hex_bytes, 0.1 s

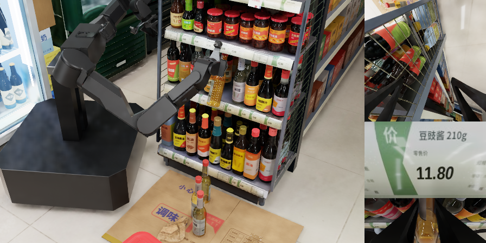R 172 813 1612, 51 36 78, 84 0 -54, 34. L -120 805 1933, 55 83 -7, -50 39 77, 99. Camera 1467, 0 56 83, 100 0 0

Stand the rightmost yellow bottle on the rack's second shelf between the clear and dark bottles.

83D7FD7F78018147FCFFF80080080080080080001A
